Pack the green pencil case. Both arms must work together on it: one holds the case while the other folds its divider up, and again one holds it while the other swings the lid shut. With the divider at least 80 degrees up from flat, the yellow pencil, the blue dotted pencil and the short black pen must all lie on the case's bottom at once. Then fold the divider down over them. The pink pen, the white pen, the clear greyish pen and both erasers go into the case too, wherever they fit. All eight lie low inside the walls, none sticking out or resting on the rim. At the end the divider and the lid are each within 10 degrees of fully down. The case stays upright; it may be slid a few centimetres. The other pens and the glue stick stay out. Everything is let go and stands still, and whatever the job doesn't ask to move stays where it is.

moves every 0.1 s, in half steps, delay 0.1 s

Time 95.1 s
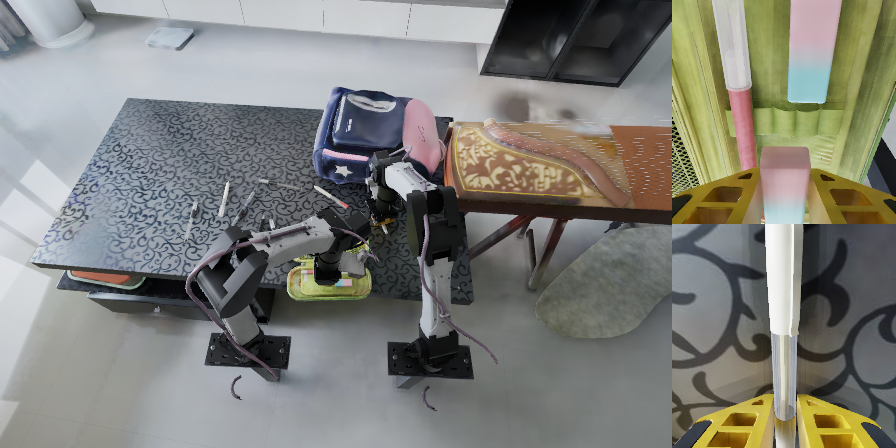C559 R535735393500600497597501525010 L492722343487599502503503400019

L480538484492500511490
L480536484492500511490
L479538484492500511490
L479542482492500511490
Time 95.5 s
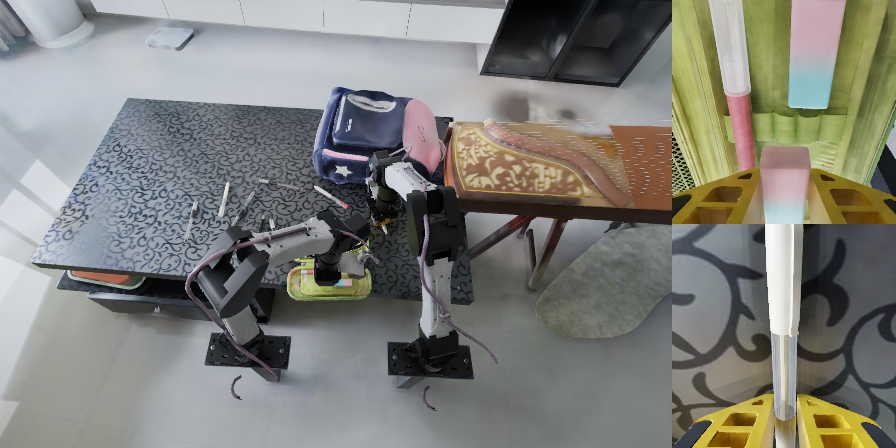C559 R535735393500600497597500525010 L492723343488599503503503400019

L479540482490500512490
L477536482490500512490
L479532482490500512490
L479530482490500510490
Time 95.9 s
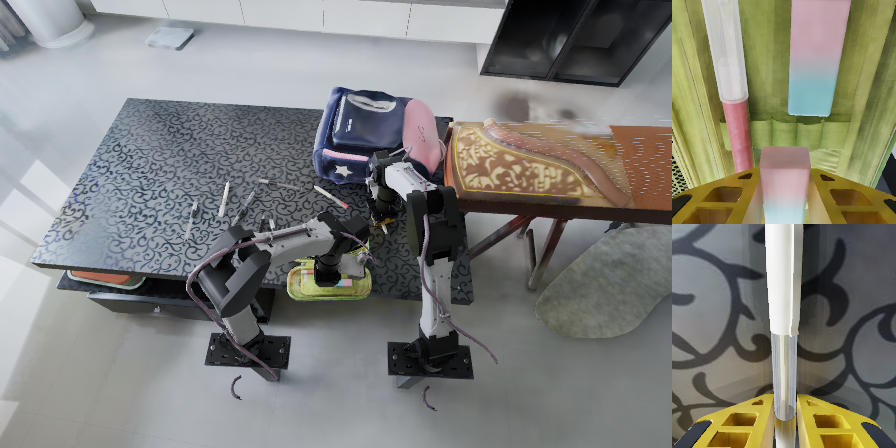C559 R535735393500600497597500525010 L492724343488599503503503400019

L479530482490500510490
L479530482492500513490
L484522487492500509490
L491512494497500506490
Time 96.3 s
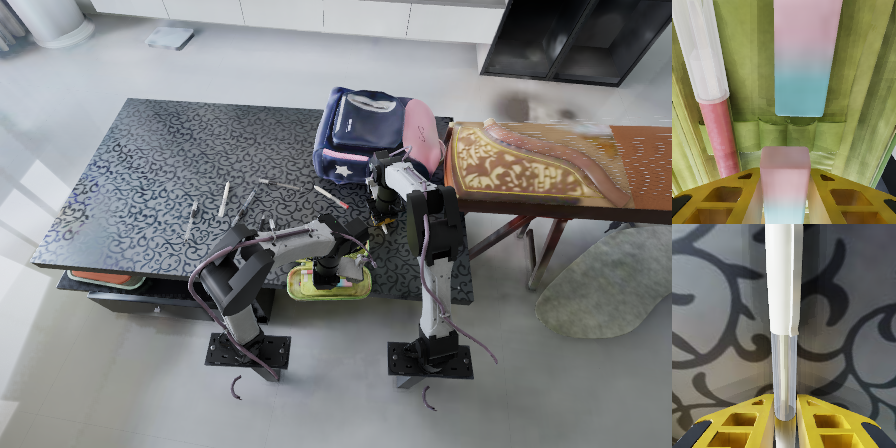C559 R535735393500600497597500525010 L490727341485599500503500400019

L494504497
L496502499
hold
hold
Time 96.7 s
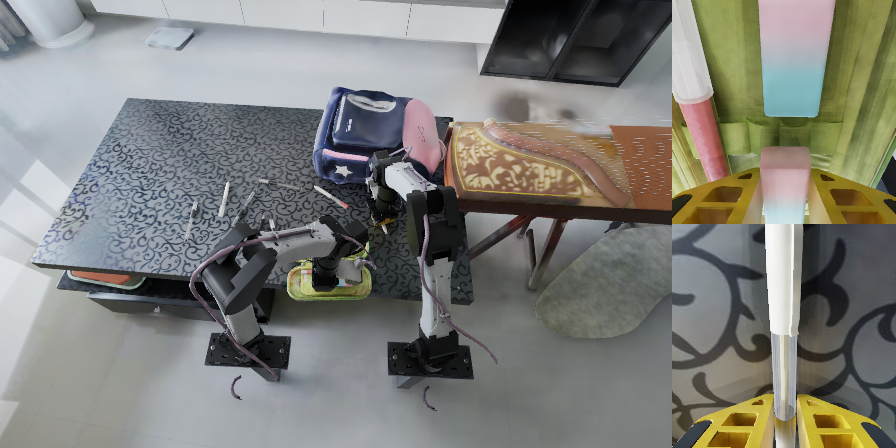C559 R535735393500600497597500525010 L490728341484599499503499400019

hold
R498480512506500501491 L509486508505500497514
R496460524514500502491 L517472517508500491506
R496414522514500502491 L518426515508500489500
R497366518512500502491 L516380513510500490500
R486368510514488502491 L505396527510486488500
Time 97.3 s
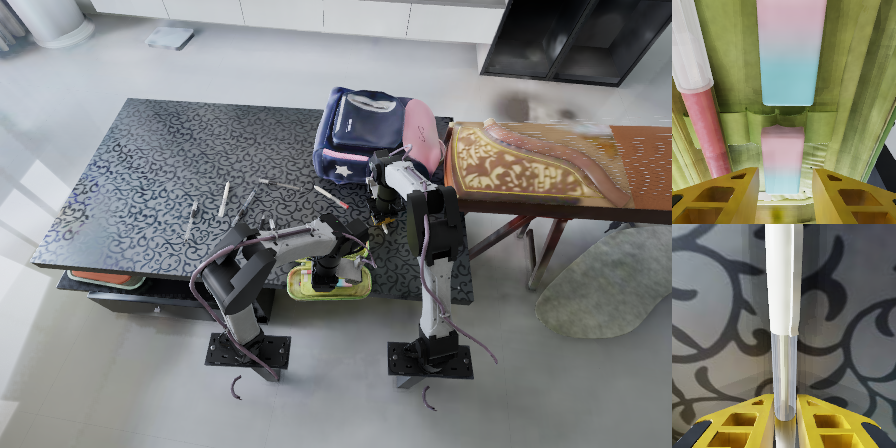C559 R536733392501600495597501525010 L489724340482598497503498400025

R477394504518478503491 L497436540513470486500
R473424483514470502491 L478476541506458491500
R469440472508464501491 L467486539503450494500
R464446463506460501491 L467488539501448494500
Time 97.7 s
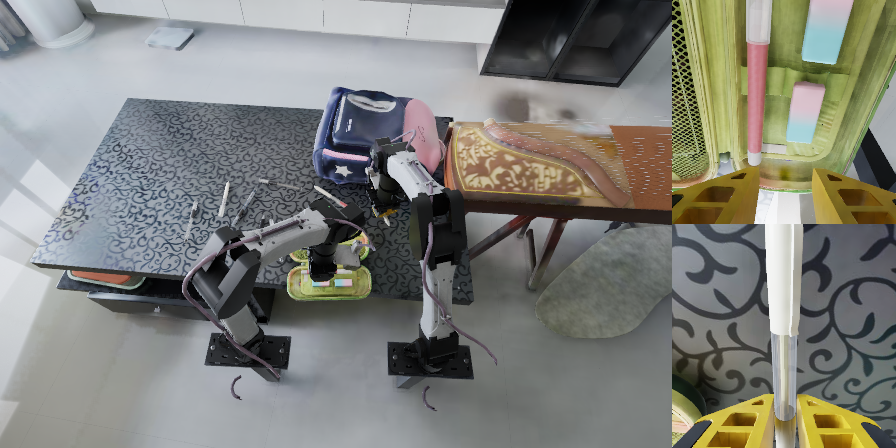C559 R534721391500600498595500531010 L487716344485599499516501401025

R465452457502458500491 L467492537499446494500
R465456455502458500491 L467492537499446494500
R466458453502458500491 L469494537501446494500
R466460453504458501491 L473494538503446494500
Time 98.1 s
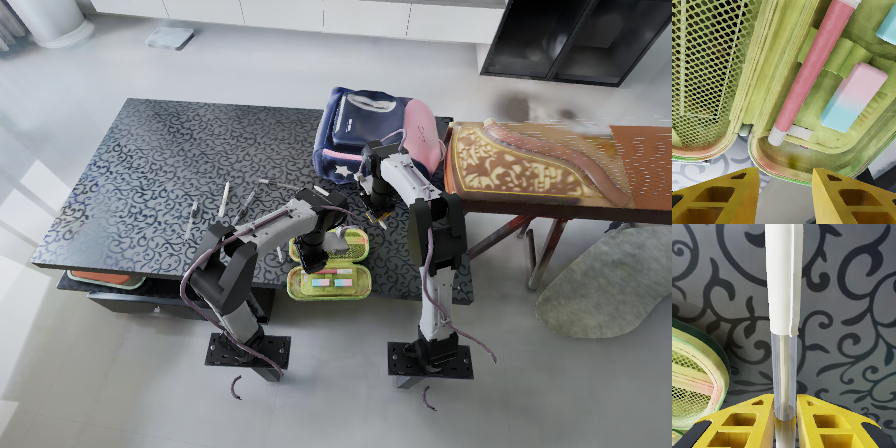C559 R530719385501600496588501547010 L481717349487599494542501409025

R466460453506458503491 L474492540505446495500
R466462451506458503491 L474492542505446495500
R464462451506458503491 L474490544505446493500
R462466450506458503491 L475486546507446493500
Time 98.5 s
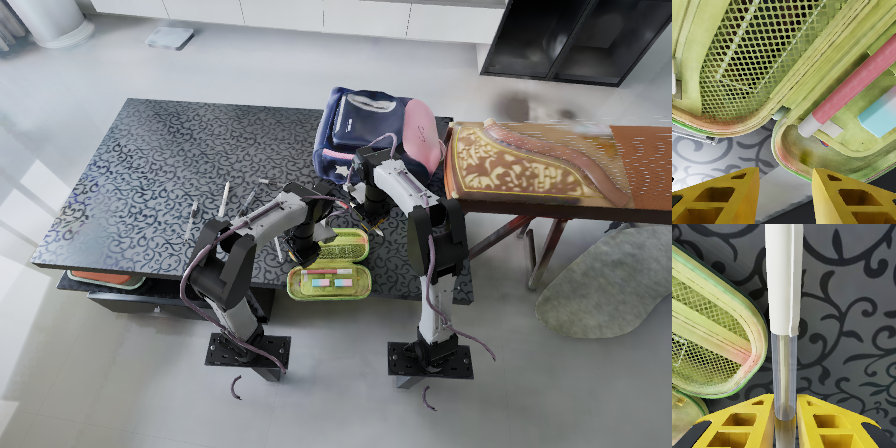C559 R525717378502600494578502563010 L475718353488599491564501423025

R462468452506458503491 L475486548510446492500
R462472452508458503491 L477486551510446492500
R462472454508458503491 L475486550509446494500
R462472454507460505491 L477488551509446494500
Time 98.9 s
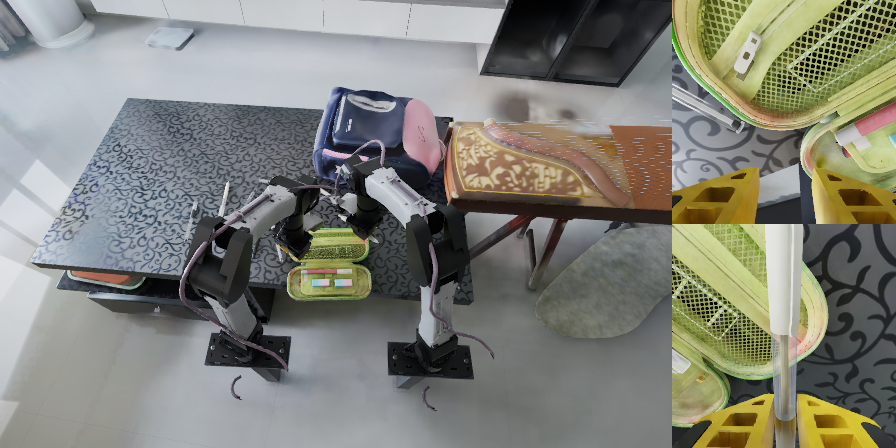C559 R519716369503600494563503578010 L469718359492599489584501446025

R463472457507460505491 L479488551509446494500
R463474455507460505491 L479488549509444494500
R462476454507460505491 L477486549511444494500
R460476454507458505491 L472488552511444494500
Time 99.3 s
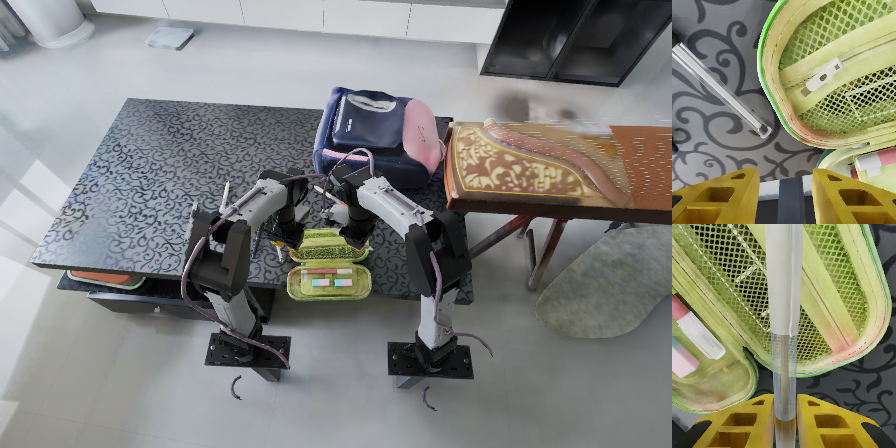C559 R514715363503600494550503587010 L465718363494599490594502467025

R462476454507460505491 L467488557511444496500
R463478457507460505491 L465490559511444498500
R467480457507460505491 L463492558511444498500
R467484459505460505491 L465492557511446498500
